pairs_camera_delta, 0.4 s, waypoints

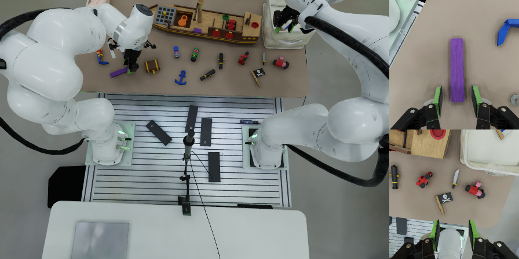R 364 -412 884, -1 25 97, 99 -13 5, 48. L -339 -314 1091, -46 42 79, -41 -88 23, 48. Camera 1003, 1 -25 -97

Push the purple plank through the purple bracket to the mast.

R: position x=+0 y=+0 z=+0 rotation rx=+0.1 ry=+0.0 rz=-0.1 grip=-1 | L: position x=+0 y=+1 z=+1 grip=-5
